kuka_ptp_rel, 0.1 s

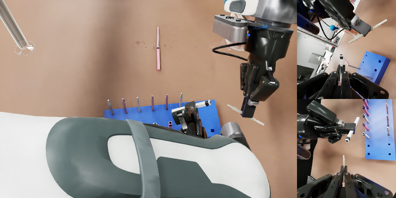R joints 12 21 24 -116 22 108 -71, 319 -159 159, -61 16 -78, 79 14 -60, 4. L joints -87 32 6 -112 83 114 -78, 319 -48 157, 93 0 -36, -32 -45 -83, 6. Camera 6 0 706, 52 6 -85, 5 -100 -5

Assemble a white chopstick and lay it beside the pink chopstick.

R: PTP_REL {A1 1.31, A2 2.03, A3 -0.31, A4 3.15, A5 -2.46, A6 -3.83, A7 3.11}
R: GRIP(0.0)
L: PTP_REL {A1 0.53, A2 -1.03, A3 -0.37, A4 -0.65, A5 -0.71, A6 0.64, A7 4.96}
L: GRIP(0.0)
